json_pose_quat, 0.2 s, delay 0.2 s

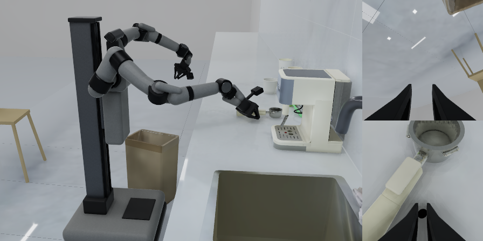R 674 -79 13, 64 38 -67, 51 -86 0, 10. L 225 588 33, -48 26 -84, -69 -71 17, 23. Camera 484 -1691 573, -9 93 -34, 99 10 0
{"right": {"position": [0.674, -0.079, 0.013], "rotation": [0.106, -0.880, -0.241, -0.394], "gripper": 0.010}, "left": {"position": [0.225, 0.588, 0.033], "rotation": [0.027, -0.879, 0.382, 0.283], "gripper": 0.023}}

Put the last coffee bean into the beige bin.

{"right": {"position": [0.652, -0.092, 0.052], "rotation": [0.108, -0.882, -0.238, -0.391], "gripper": 0.003}, "left": {"position": [0.225, 0.589, 0.033], "rotation": [0.028, -0.880, 0.382, 0.282], "gripper": 0.025}}
